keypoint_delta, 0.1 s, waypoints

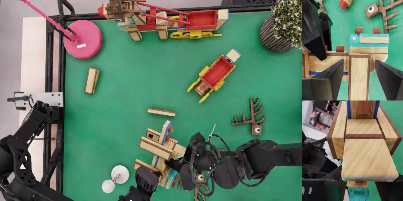R -35 686 -141, -94 33 -4, 27 84 47, 31. L -78 683 -202, 50 80 34, -28 52 -81, 43. Camera 822, -13 99 5, 99 13 0

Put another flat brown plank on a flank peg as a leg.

R499499500505511506497487493 L499501501500501496503496503
